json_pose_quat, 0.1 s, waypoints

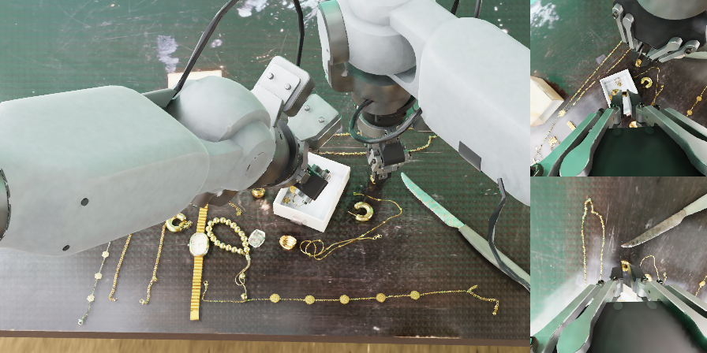R 639 -126 12, 2 -7 -100, -99 -10 -1, 14. L 619 -44 47, 33 -36 -87, -74 -67 0, 9. Camera 106 69 885, 53 -6 -85, -11 -99 0
{"right": {"position": [0.639, -0.126, 0.012], "rotation": [0.018, 0.741, -0.670, 0.031], "gripper": 0.014}, "left": {"position": [0.619, -0.044, 0.047], "rotation": [0.100, 0.885, -0.393, 0.230], "gripper": 0.009}}

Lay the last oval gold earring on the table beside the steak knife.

{"right": {"rotation": [0.016, 0.743, -0.669, 0.033], "gripper": 0.008}, "left": {"position": [0.624, -0.054, 0.047], "rotation": [0.101, 0.885, -0.392, 0.231], "gripper": 0.002}}
